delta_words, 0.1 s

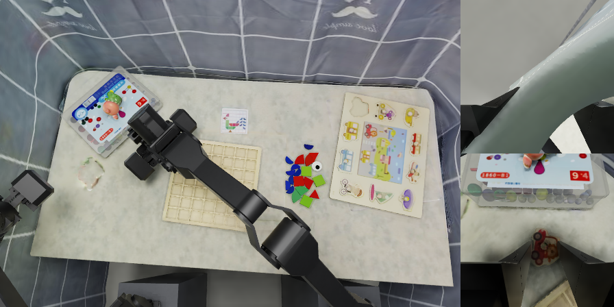R -211 821 289, -43 81 39, 67 0 74, 34. L -446 685 92, -25 94 23, 68 0 74, 60. Camera 851, -3 95 30, 100 3 0

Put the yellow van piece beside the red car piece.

R up 21 tipaway 0 open 1 L right 0 open 1
